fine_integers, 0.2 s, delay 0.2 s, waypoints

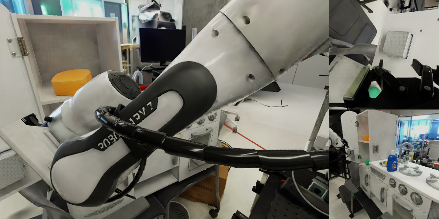R 771 474 323, 71 38 -59, 49 32 81, 72. Camera 273 515 606, 63 -67 -40, -73 -69 0
77144,47404,32268,11927,21200,10475,7156

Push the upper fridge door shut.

81179,50125,31068,12028,20841,11290,7186
